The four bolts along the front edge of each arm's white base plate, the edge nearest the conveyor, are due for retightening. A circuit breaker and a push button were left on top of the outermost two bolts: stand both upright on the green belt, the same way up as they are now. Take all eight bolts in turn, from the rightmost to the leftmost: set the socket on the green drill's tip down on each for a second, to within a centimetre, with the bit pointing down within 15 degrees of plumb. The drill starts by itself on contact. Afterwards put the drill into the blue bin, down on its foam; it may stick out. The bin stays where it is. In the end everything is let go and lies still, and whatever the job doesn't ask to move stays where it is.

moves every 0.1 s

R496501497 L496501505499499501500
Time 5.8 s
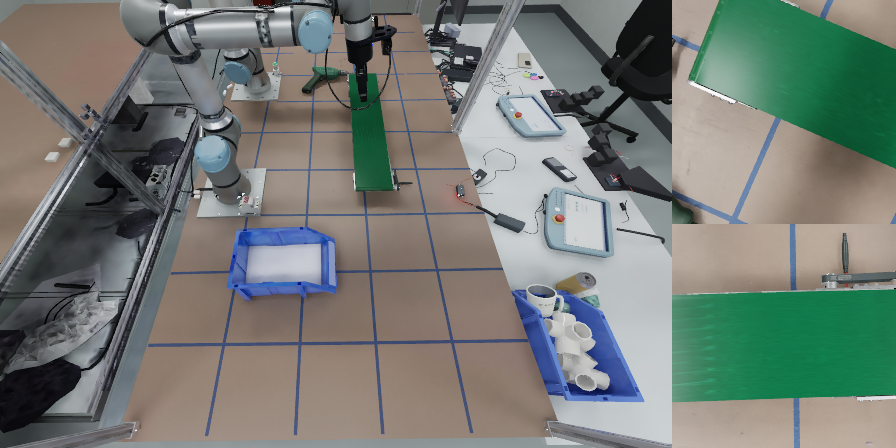C560 R522642458514599499498499400089 L511641563504600507541505409089

R492502494500500502500 L493502511
R482505486500500504500 L483504526497495503500
R472507480500500507500 L474506539495493504500
R458511469500499510500 L461509558493489507500
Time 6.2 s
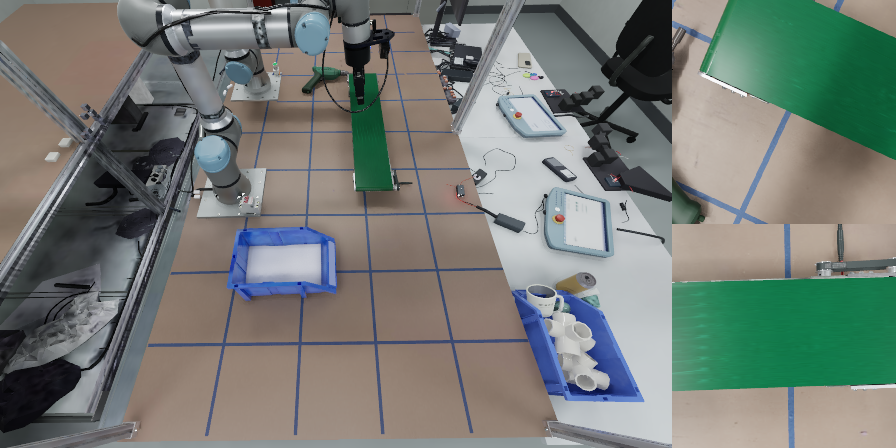C560 R519643455511599498498499400089 L508642569502600505544504410089

R447514461500499513500 L451512572491487508500
R436517452501499516500 L443514583490485510500
R428519447501499517500 L438515590489484511500
R423521444501499518500 L435516593488483511500
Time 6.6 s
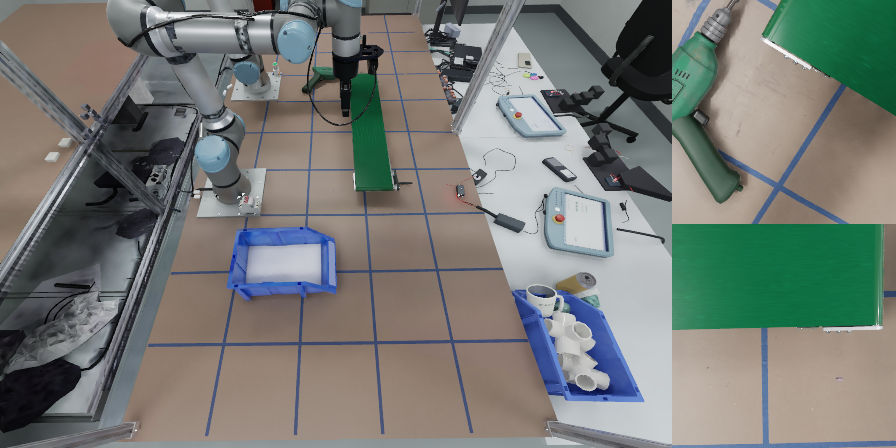C560 R505647445499600499499499400089 L495645588493600497554502416089

R420521442501499519500 L433516594488483511500
R419522441501499519500 L433516595488482511500
R419522441501499520500 L433516595488482511500
R419521442501500519500 L433516595488482511500
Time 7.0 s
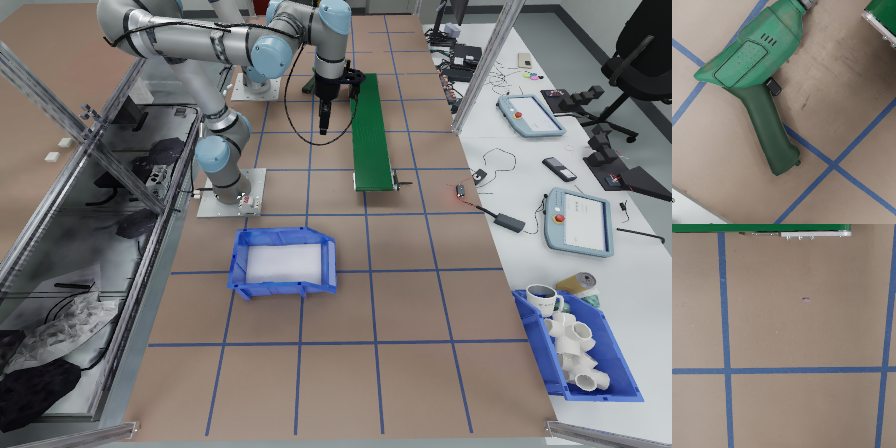C560 R485653430483599499500499400089 L480649612485598486566500425089

R420521442500500519500 L433516595488482511500
R426519447500500518500 L435515591488483510500
R431518451500499516500 L438514587489484510500
R442515458501499514500 L446512575490486509500
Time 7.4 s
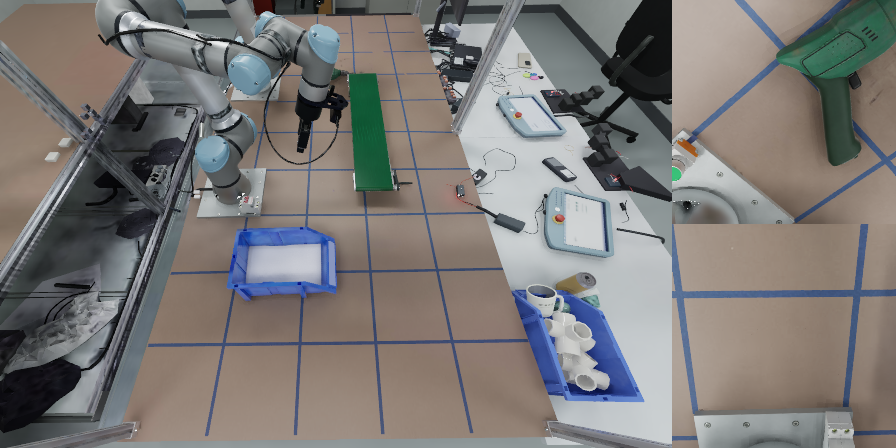C560 R467657417469595499500499400089 L465653635479594474576499435089

R450513464501499512500 L453511566491488508500
R462510473501499509500 L464508550493491506500
R472507480500500507500 L473506538495493504500
R482504487500500504500 L482503524497496503500
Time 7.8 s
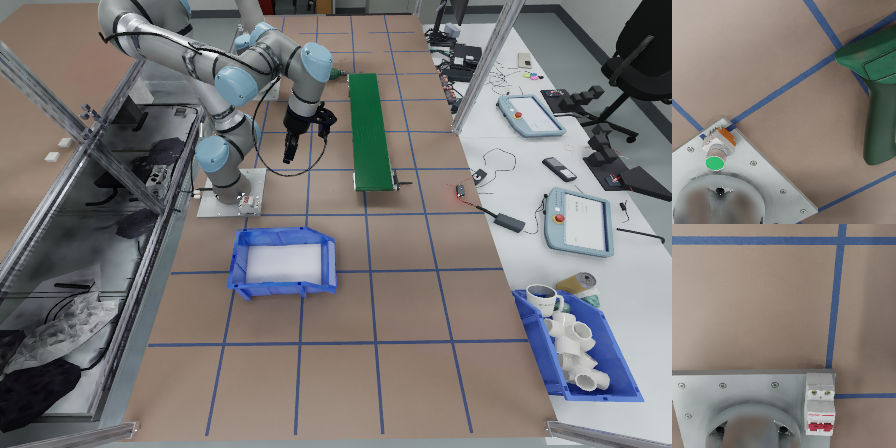C560 R458660410461592500501500400089 L456655647476591467581500441089

R489503493 L489502515498497502500
R494501496 L494501508
R497501498 L497500504
R498500499 L499500502
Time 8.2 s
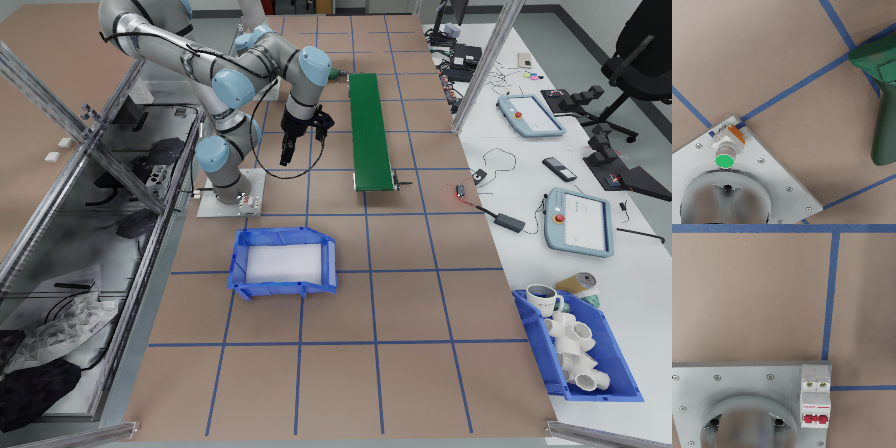C560 R456661408459591500500500400089 L453655650476590465582500443089

hold
hold
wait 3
R498502499500500501477 L496503500500499500473
R495505499500500501477 L492507500499497500473
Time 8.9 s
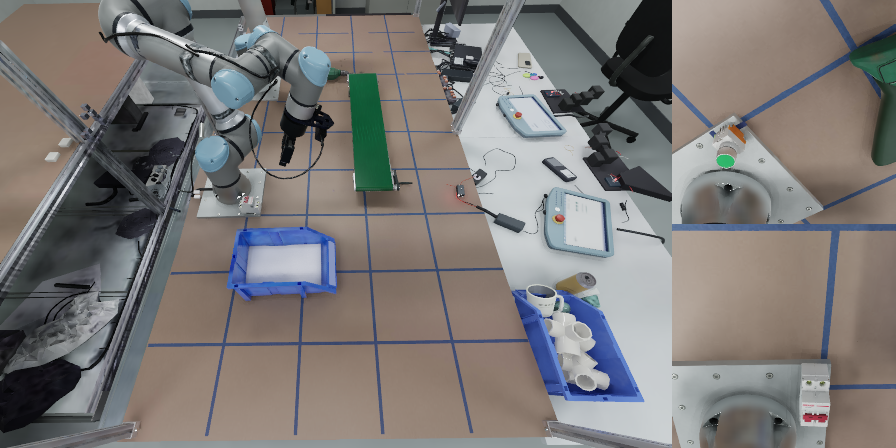C560 R455661408459591500501500400089 L453655651476590464583500444089

R488511496500500502477 L480517500498492500473
R482516494 L470527500497487501490
R473524490500500503492 L455541500495480501489
R466531488500500504500 L444552500493475502500
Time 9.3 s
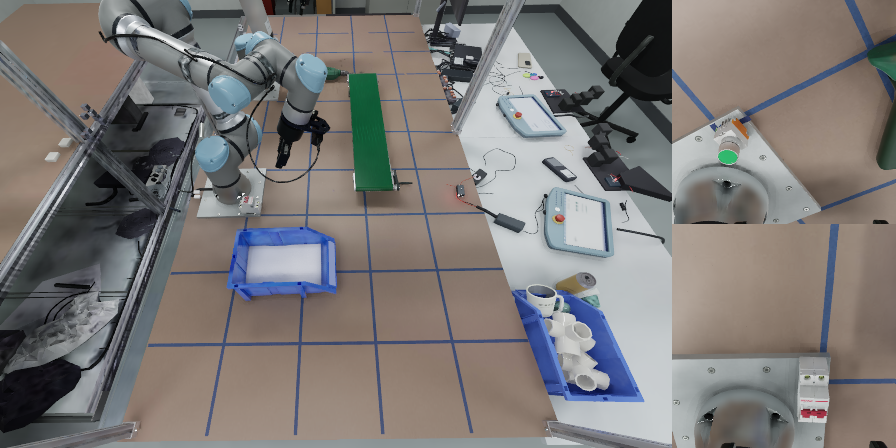C560 R451664407457590500501500400066 L446661651479589460588500452062

R459537485500500505500 L434561501492470502500
R454541484500500505500 L428566500491467502500
R455540484500500505500 L429565500491468502500
R457539485500500505500 L432563499492469502500
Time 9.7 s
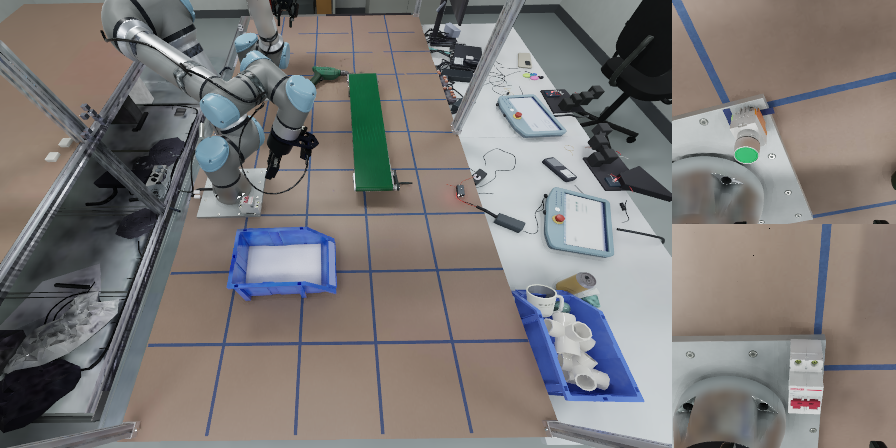C560 R440673403454589500501500400066 L429676652489586450597499477062

R463533488500500504500 L441555499493473502500
R469529489500500504500 L449548499494477502500
R476522492 L461536499495482501500
R482516494 L471527499496487501500
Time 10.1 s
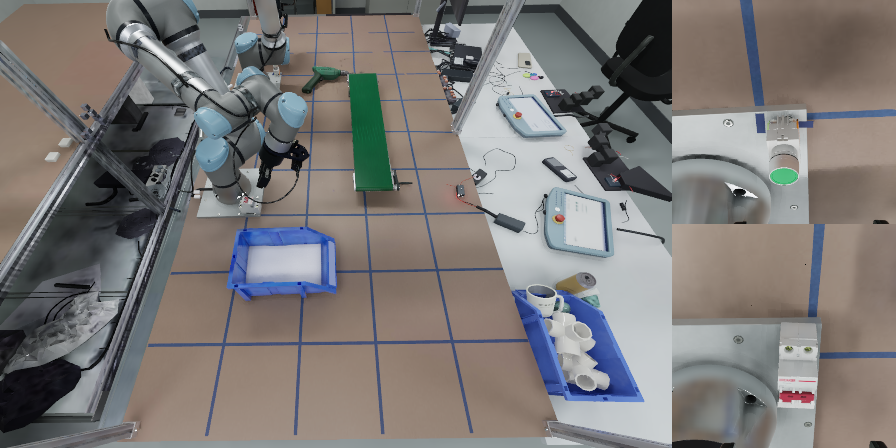C560 R432681401451587500501500400066 L417688652498583444600500497062

R489510496 L481518499498492500500
R494506497 L489511499499495500500
R497503498 L494506499
R499502499 L497503499
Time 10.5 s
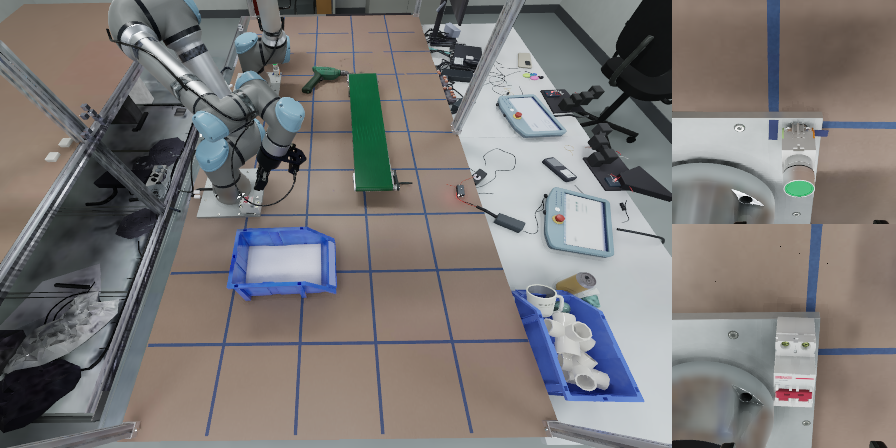C560 R430682400450587500501501400066 L413691652501582443600500502062

L499502499
hold
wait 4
R497506500 L500505496
R493512500500501500500 L501511493
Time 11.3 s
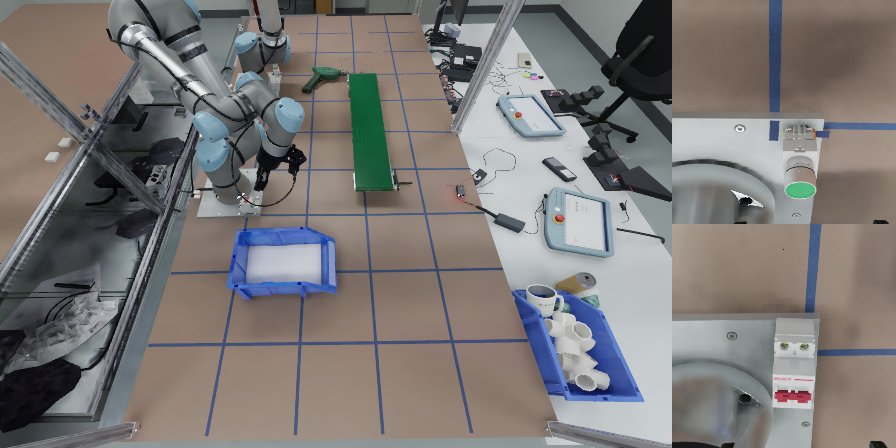C560 R430683400450587500501500400066 L413692651502582443600500503062

R484528499500503500500 L501526482
R476542499500505500500 L502540473
R469553499500505500500 L502550465
R465560500500505500500 L502557460
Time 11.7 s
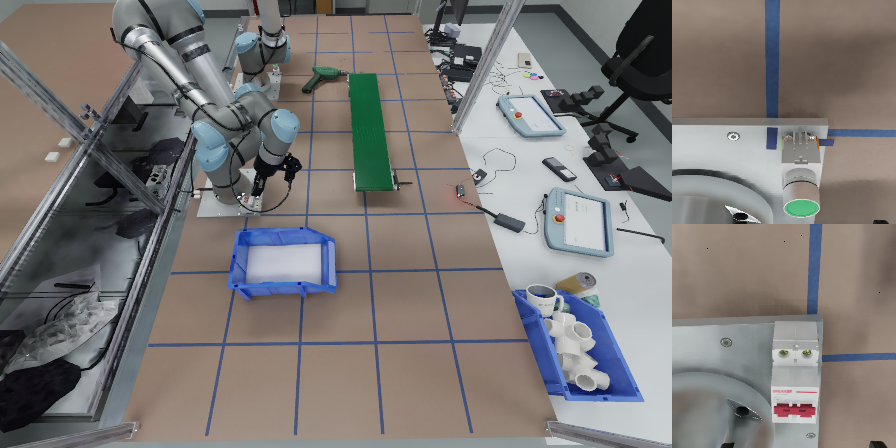C560 R425692399450587502497500400066 L413700646502582443600500503062

R465559500500504500500 L501556461
R467557501 L501553462
R471549501 L501546468
R475542502 L501539472
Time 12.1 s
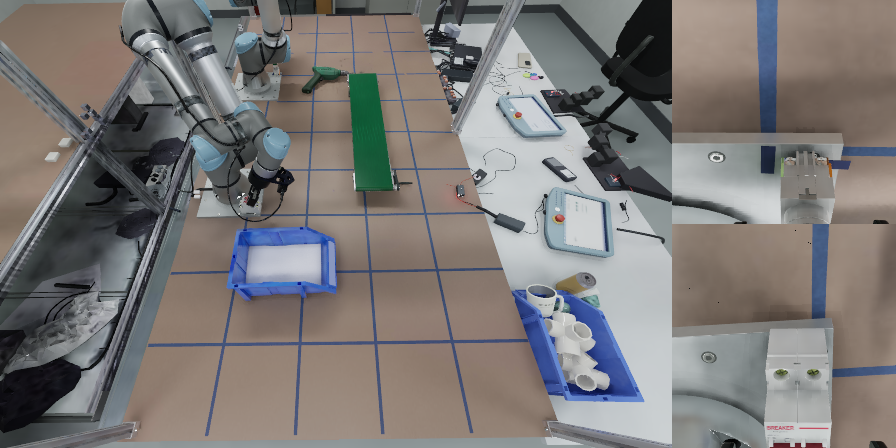C560 R417706399450587503495500400066 L414713637502582443600500503062

R481532502 L501530479
R486524501 L500523484
R491515501 L500515490
R495509500 L500509494
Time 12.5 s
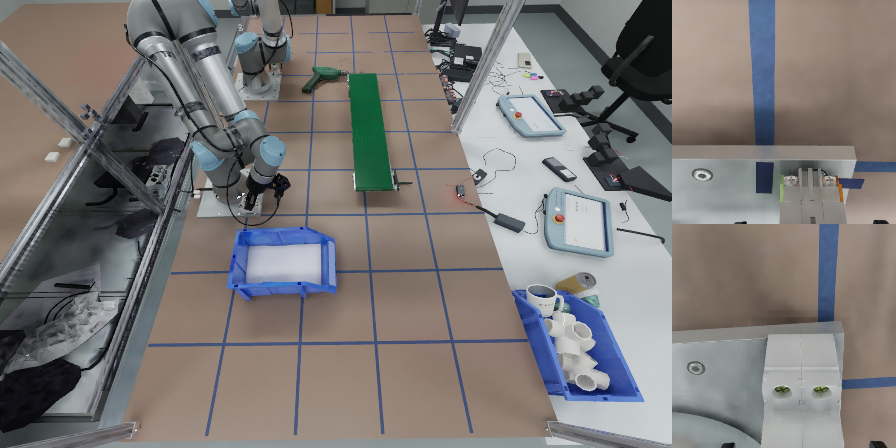C560 R413712400450587503494500400066 L414719633502582443600500503062

R497504500 L500504497
R498502500 L500502498
hold
hold
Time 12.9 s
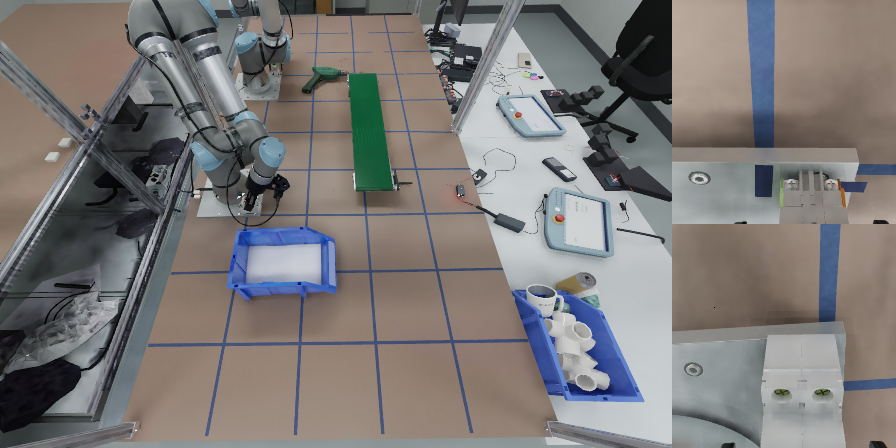C560 R413713400450587503494500400066 L414720632502582443600500503062

hold
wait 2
R501500500500500500460 L500500501500500500460
R501500500500500500460 L500500501500500500460
R501500500500500500460 L500500501500500500460
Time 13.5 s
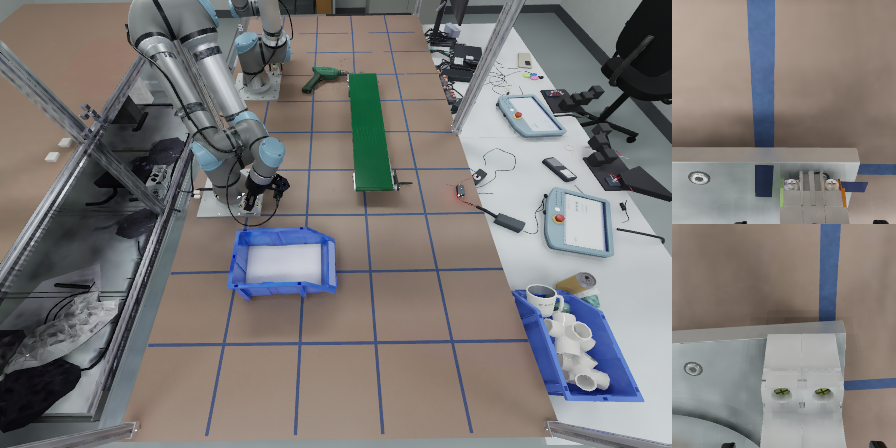C560 R413713400450587503495500400059 L414720632502582443600500503054

hold
R501500500500500500460 L500500501500500500460
R501500500500500500463 L500500501500500500468
R501500500500500500463 L500500500500500500470
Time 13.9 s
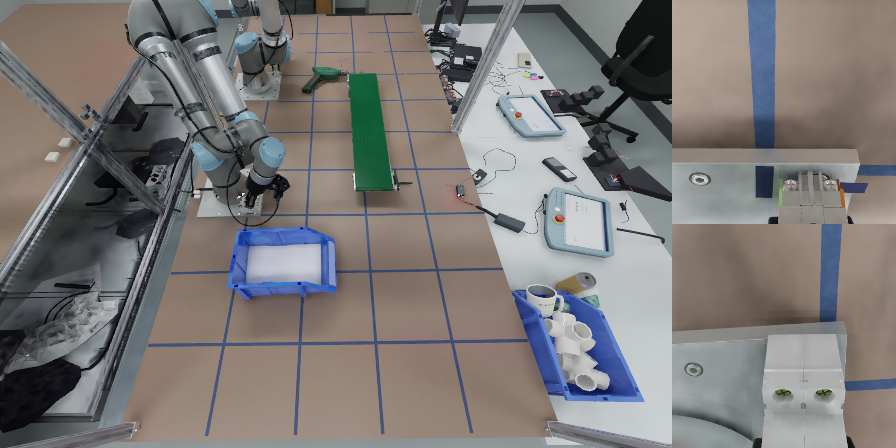C560 R413713400450587503495500400037 L414720632502582443600500503030

R501500500500500500463 L500500500500500500471
R501496499 L501496501500500500471
R502491499 L501492501
R504480498 L503481503
R506471497 L504472505
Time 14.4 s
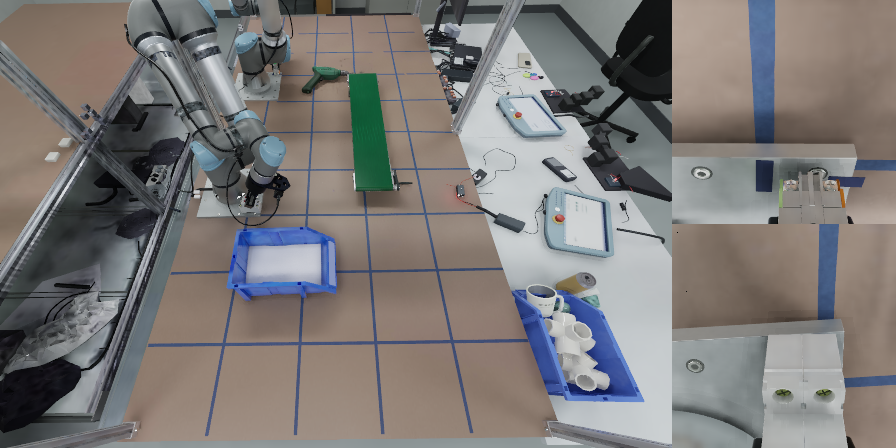C560 R413711400450587503495500400037 L414718633502582443600500503030

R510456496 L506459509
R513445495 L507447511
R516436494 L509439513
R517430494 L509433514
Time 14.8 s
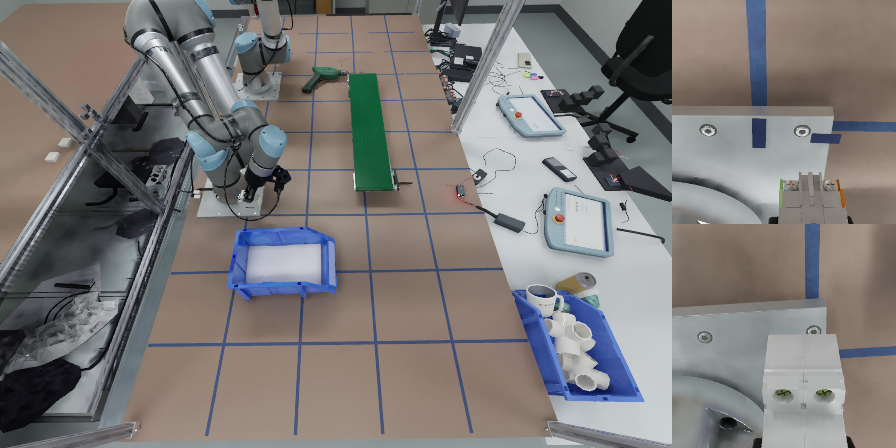C560 R416699398450587503495500400037 L415707635502582443600500503030

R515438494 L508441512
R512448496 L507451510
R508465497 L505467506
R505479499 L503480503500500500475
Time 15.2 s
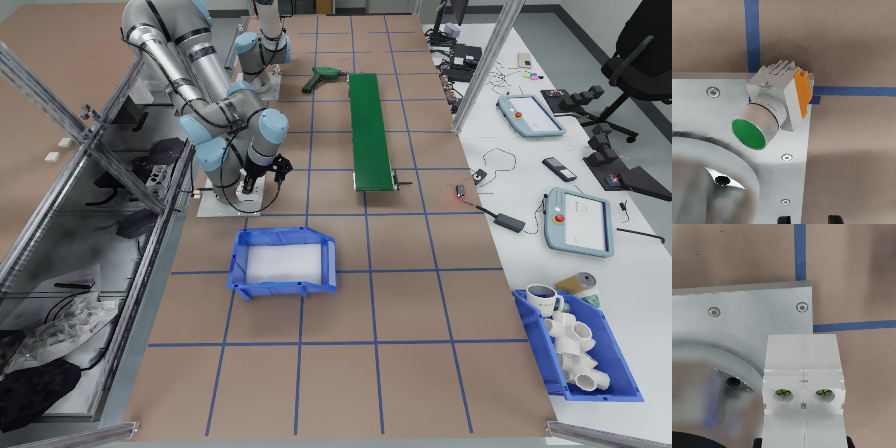C560 R419687397450587503495500400037 L417695638502582443600500503021

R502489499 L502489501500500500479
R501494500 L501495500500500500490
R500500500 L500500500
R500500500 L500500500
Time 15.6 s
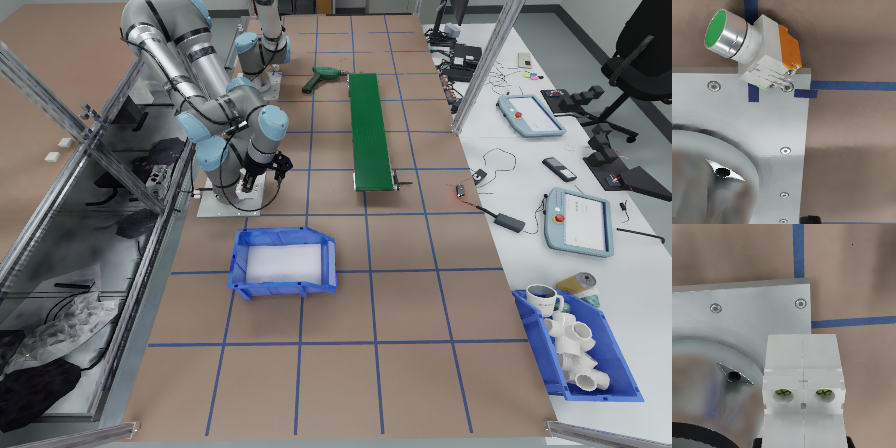C560 R420684397450587503495500400037 L417693638502582443600500503001

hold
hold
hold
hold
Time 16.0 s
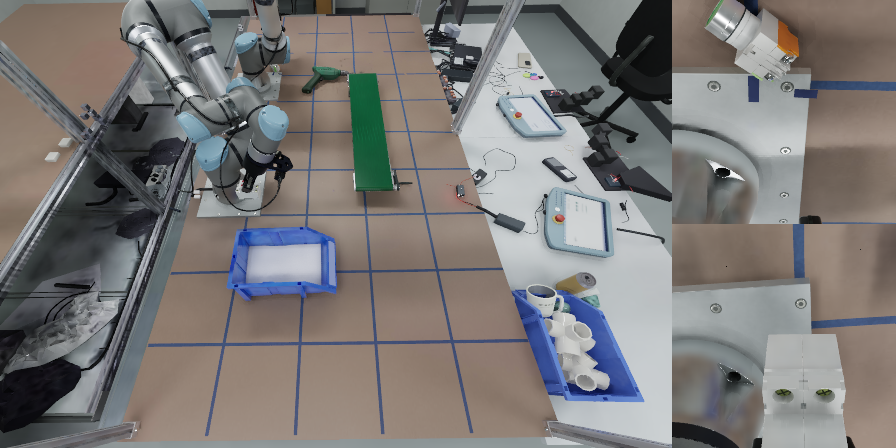C560 R420684397450587503495500400037 L417693638502582443600500503001

L498502501500498500540
L497504503499495500540
L493508507498489499540
L490512510497483499540
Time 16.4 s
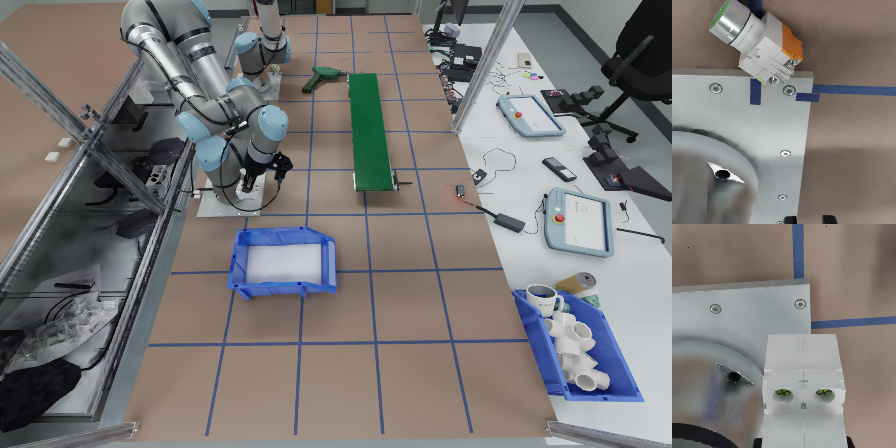C560 R420684397450587503495500400037 L416694639504582442600500507023

L484517515496474498536
L480521519495468498521
L477525522494463497511
L475527525494460497510
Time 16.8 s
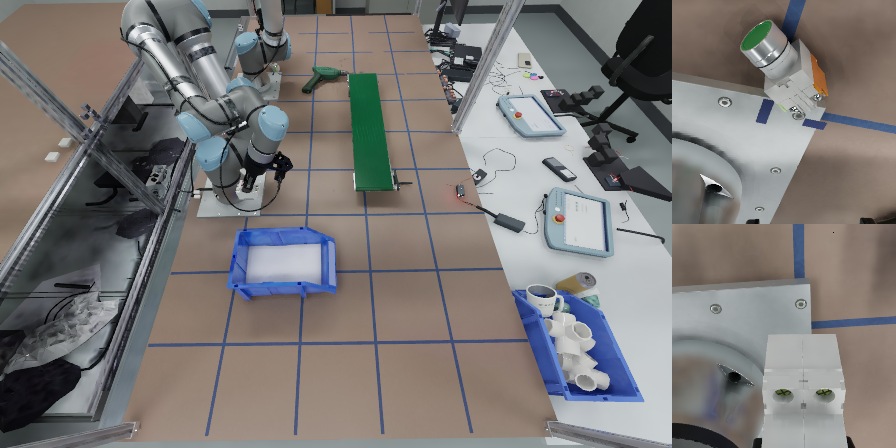C560 R420685397450587503495500400037 L412698644520579442595499531051

L475527525494459497500
L475526524494460497500
L478526522495463497500
L481527519495465497500
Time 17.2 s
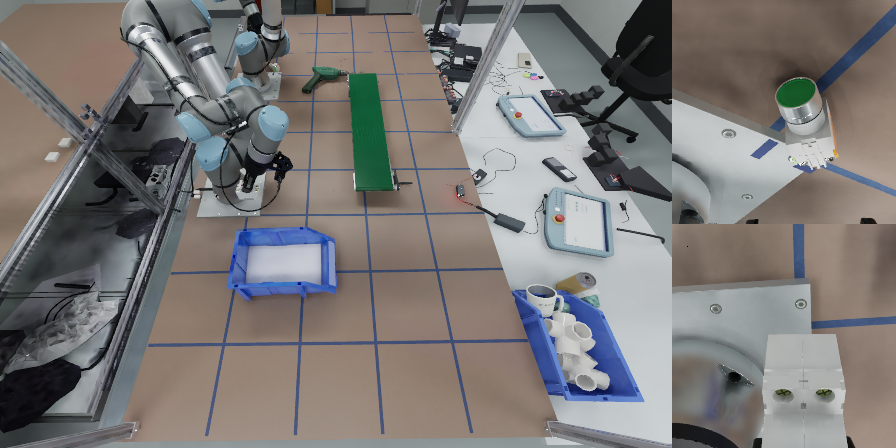C560 R420685397450587503495500400037 L406705650540576448580499560051

L492533510496471498500
L503539501496476498500
L512541492497484499500
L519540486498490499500
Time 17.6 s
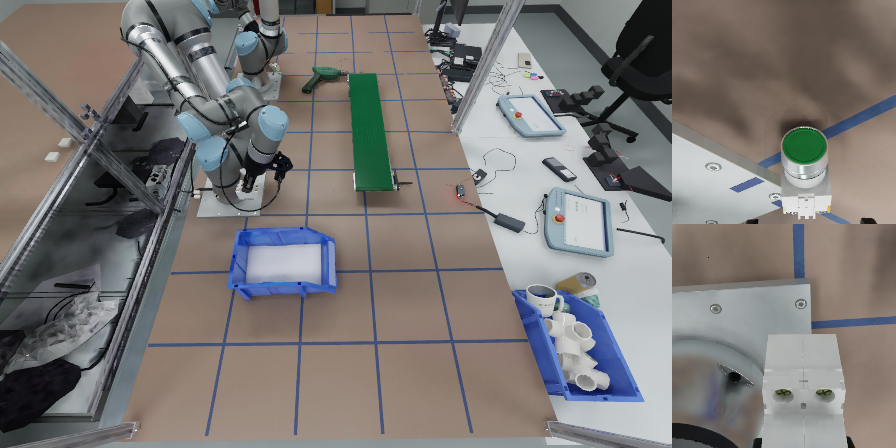C560 R420685397450587503495500400037 L406713651551574456566500576051

L520535485499494499500
L519530485500497499500
L516522488
L512517490
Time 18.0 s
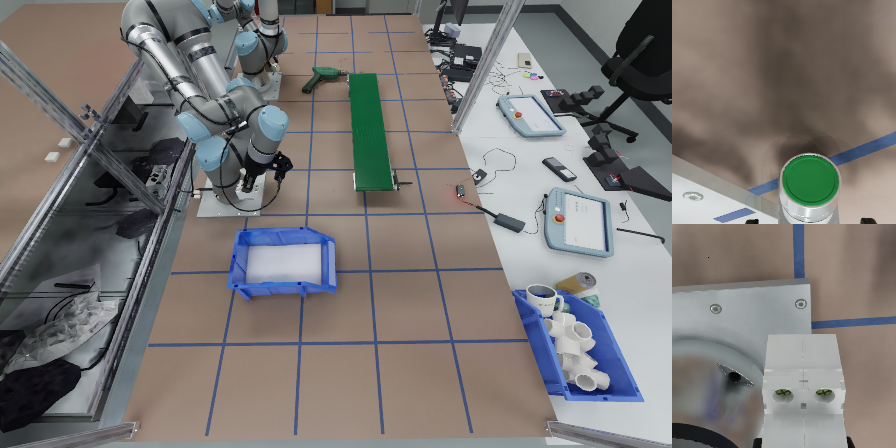C560 R420685397450587503495500400037 L410721647553573457563500578051

L508511493
L505506495
L503503497
L502502498
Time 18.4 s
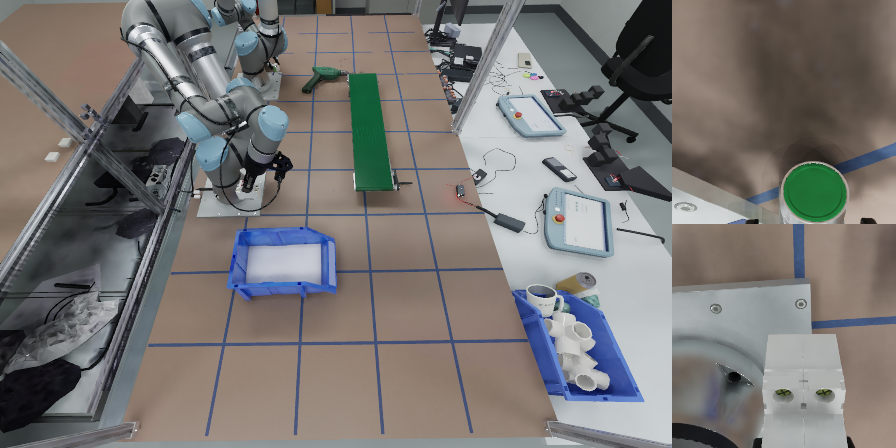C560 R420685397450587503495500400037 L411723646553573458563500578051

hold
hold
hold
hold
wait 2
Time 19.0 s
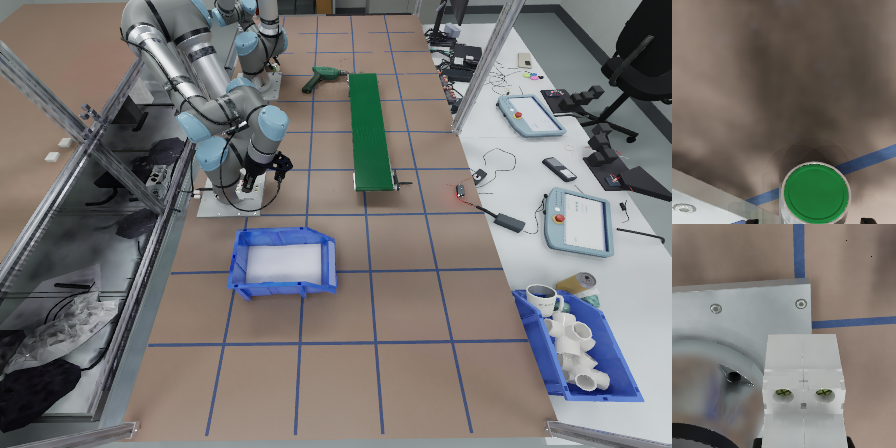C560 R420685397450587503495500400037 L412723646553573458563500578051

L500500501499500500460
L500500501500500500460
L500500501500500501460
hold
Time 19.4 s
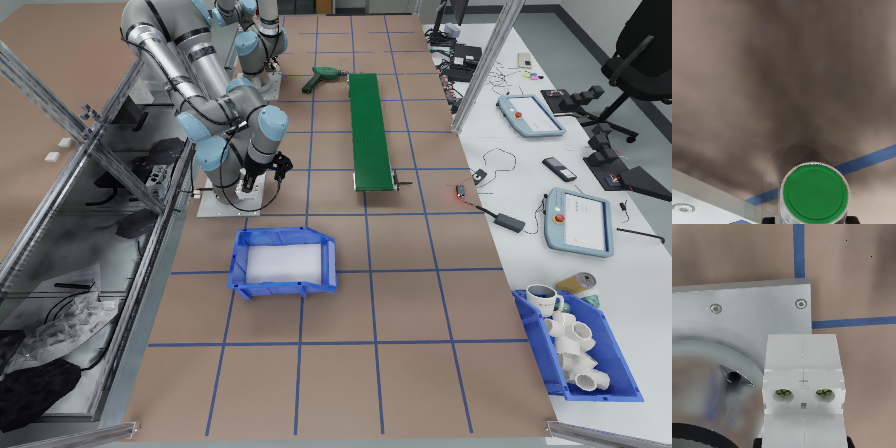C560 R420685397450587503495500400037 L412723646553573457563500578033

L499500501500500501464
L499500501500500500470
L500496501500500500470
L500493502500500500470
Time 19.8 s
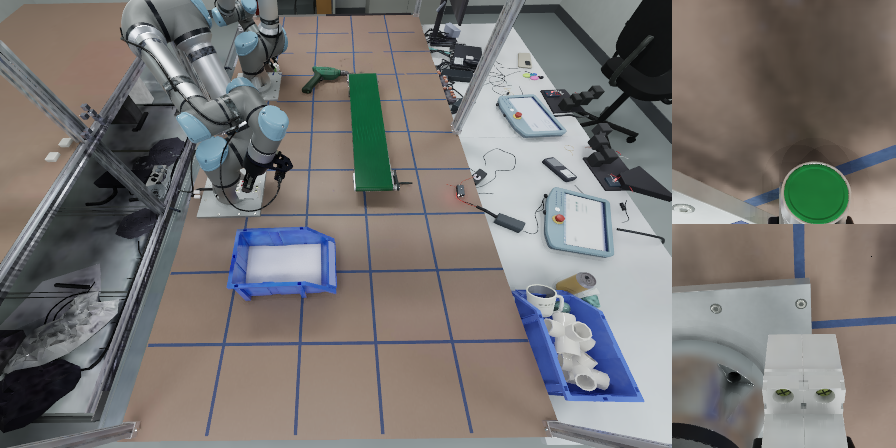C560 R420685397450587503495500400037 L412723646553573457563500578030

L502485503
L503479506
L504468509
L504459512
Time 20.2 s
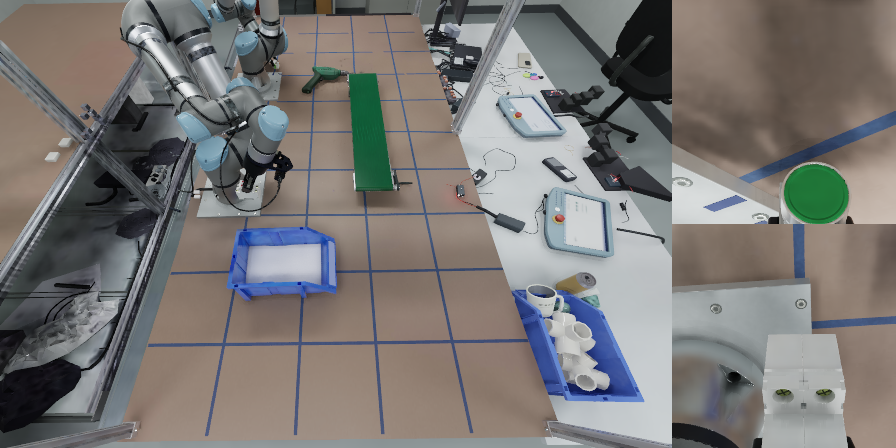C560 R420685397450587503495500400037 L412718648553573457563500578030

L505451514
L505445516
L505451514
L505458512
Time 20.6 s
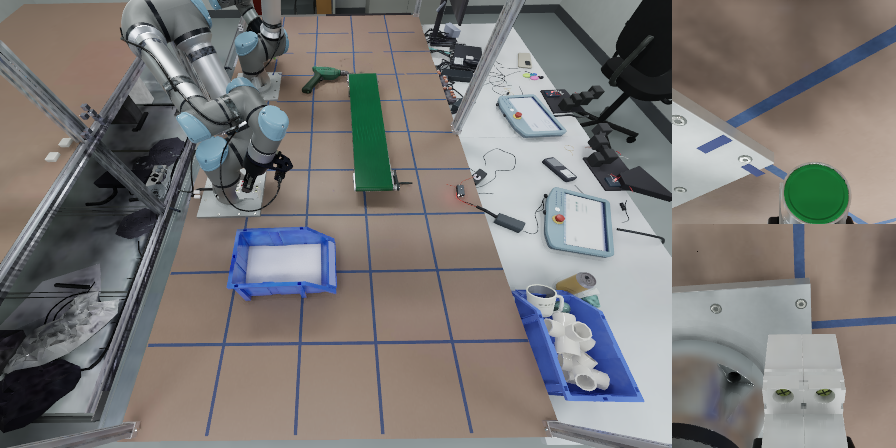C560 R420685397450587503495500400037 L413706652553573457563500578030

L504471508
L503482504
L502490502
L501495500
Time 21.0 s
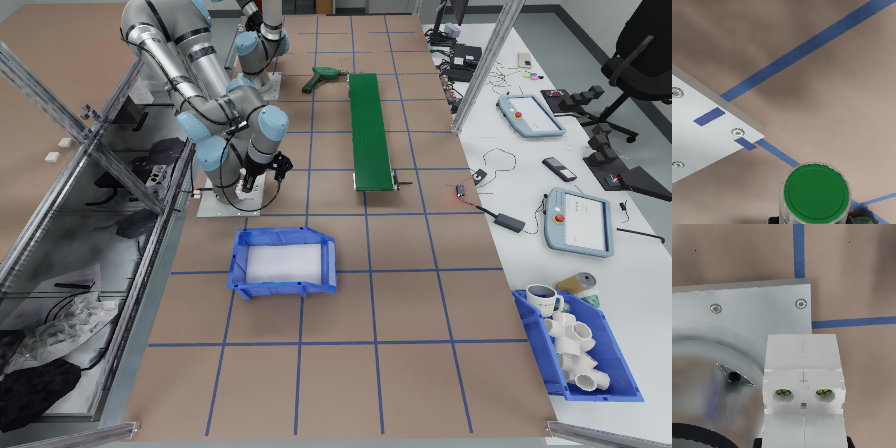C560 R420685397450587503495500400037 L414701653553573457563500578030

L500498500
hold
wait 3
R503498501 L504498501501502500490
R507497502 L507496502502504501490
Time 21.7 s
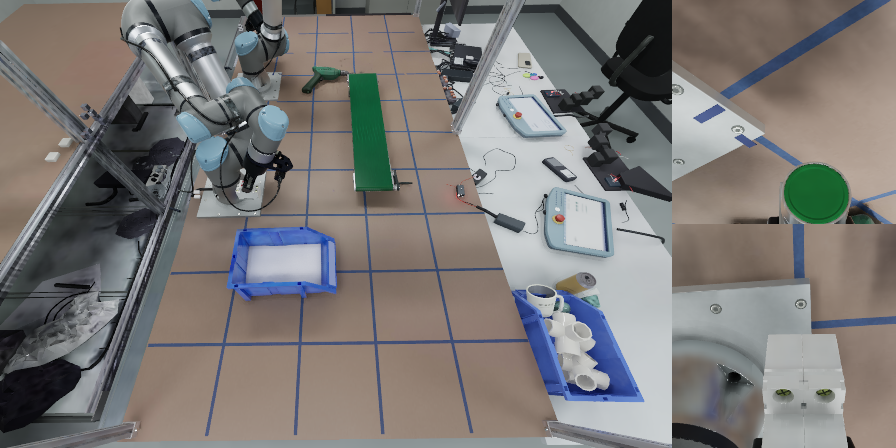C560 R420684397450587503494500400037 L414700653553573457563500578030

R516493504 L517489505505510504490
R524489506 L526483507508515506490
R537486511 L538474511512522509490
R548485516 L548467514515528510490
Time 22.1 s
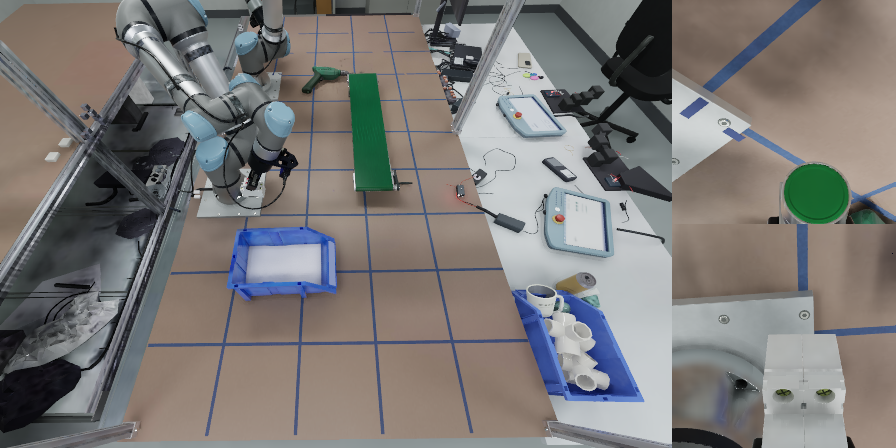C560 R425682398450587503494500400037 L419697655544578456571499570030

R561486522500499500490 L556463514518532511490
R570487527 L562461513521534512490
R577489531500498500490 L567463506524534511490
R580491533 L571465500526534510490
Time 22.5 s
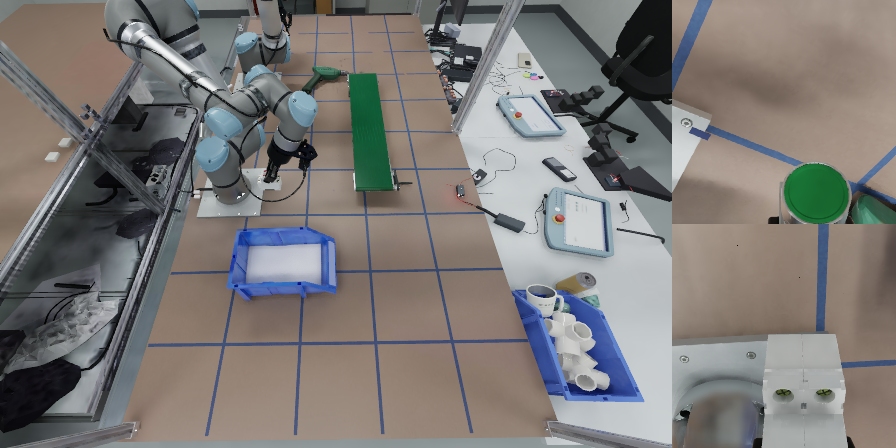C560 R441679404450587502495500400037 L433688658524588460588497547030

R582492535 L573469490529533508490
R583493535500498501490 L575472482531532507490
R583494536 L576477473533530504490
R583495536500498501490 L577480466535529503490
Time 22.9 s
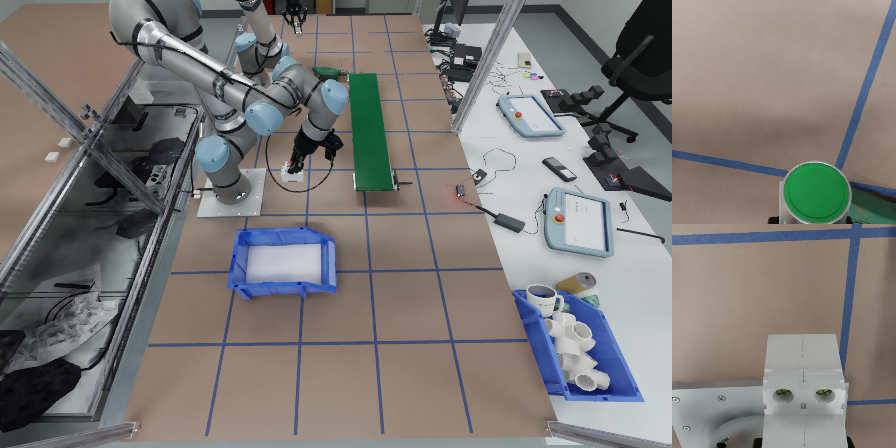C560 R462677411450587502497500400037 L451682655510597479598495521030

R584497536 L578483460536528501490
R584498536500498500490 L578486456536527499490
R584499536 L579488451536527498490
R584500536500498500490 L580489448536527497490
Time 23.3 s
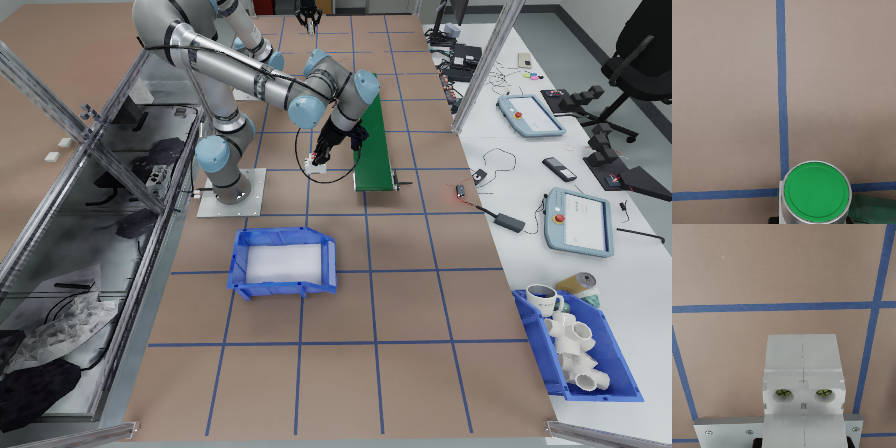C560 R482676420450587501498500400037 L469678645507599507600493495030

R583502535 L583492442535527496490
R582503535 L586494437535527496490
R579505534500498500490 L588499430534526494490
R576507533 L590502425532525493490
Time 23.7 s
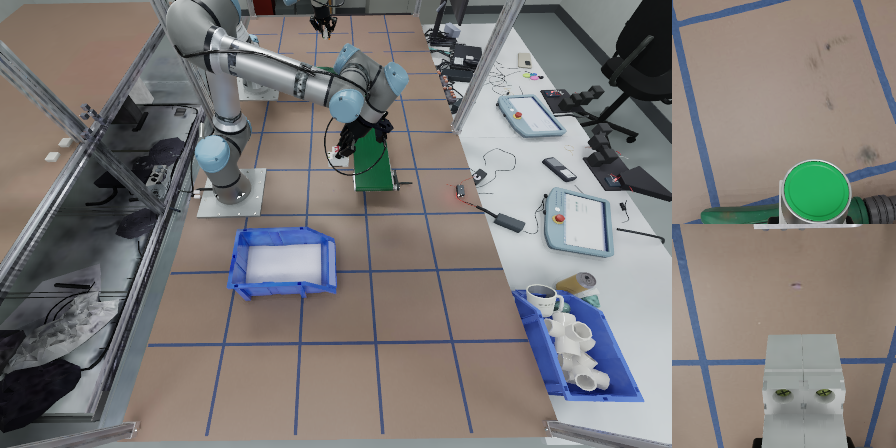C560 R502676428450587500500500400037 L490677631514593533596496471030

R572508531 L588507419529523492490
R569508529 L586511416526522491490
R564510527 L580515415522520491490
R560512525 L576518416519518491490
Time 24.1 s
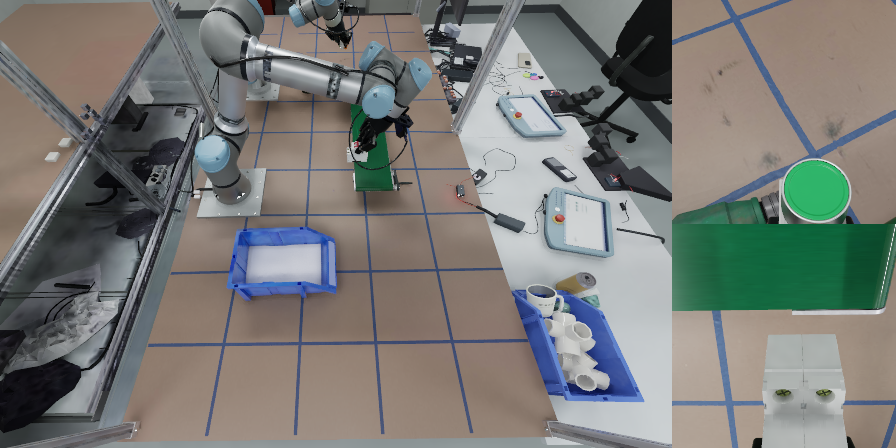C560 R519678435450587500500500400037 L511679612528582549588499453030

R553518522500499500490 L569520420516516491490
R547523520 L564521424514515492490
R536529515 L556525433512513492490
R526534511 L550530440510511493490
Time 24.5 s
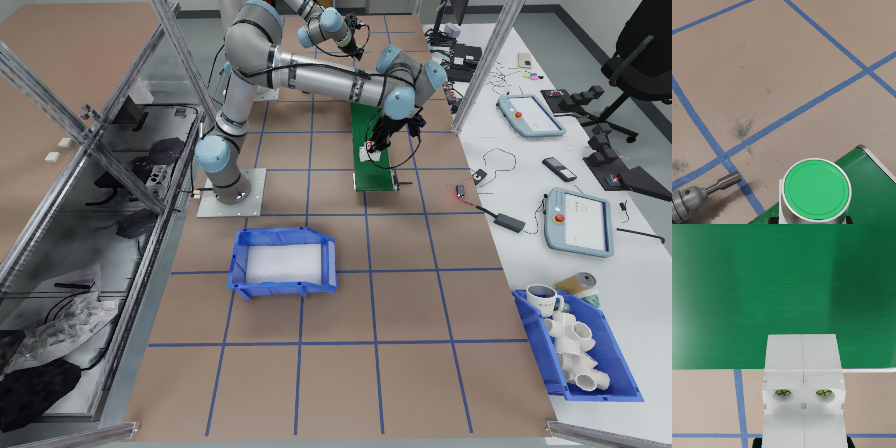C560 R531683439450587499501500400037 L527685594540574555581499442030

R517536507 L539537453508509495490
R510536504 L529543464506507496490
R505533503 L518545477504504497490
R501531502 L510545486502503498490
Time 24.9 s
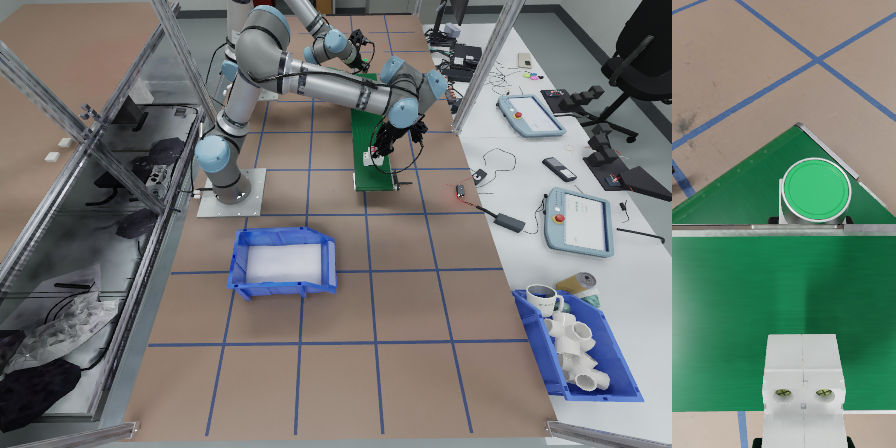C560 R534691440451587499501500400037 L535694585546569556578500437030

R500527501 L505540492
R499523501 L502535496
R499518501 L500527498
R499514501 L499521499
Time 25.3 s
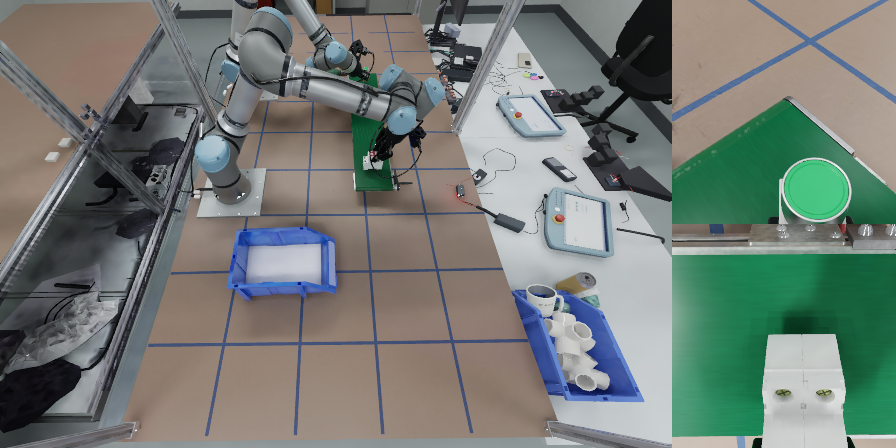C560 R534696441451587499501500400037 L536703584547568556577500436030

R499510501 L499514499
R499507500 L499509499
R499504500 L499505499
R499503500 L499503499
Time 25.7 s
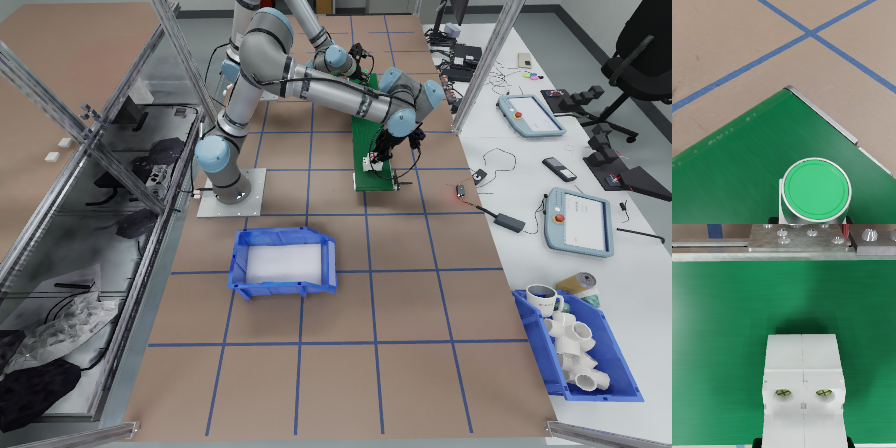C560 R534698441451587499501500400037 L535705584547568556577500436030

R499502500
R499502500
hold
hold
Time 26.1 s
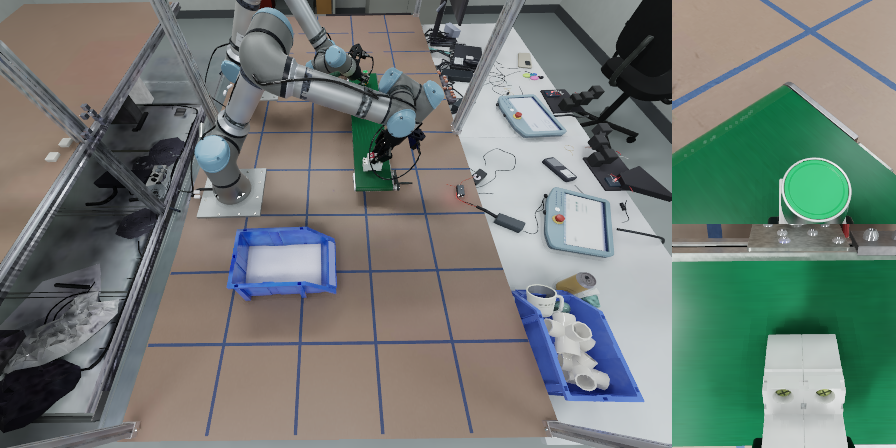C560 R534698441450587499501500400037 L535706584547568556577500436030

hold
hold
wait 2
R501500500500500500540 L501498500500499500540
R501500500500500500540 L501498501500499500540
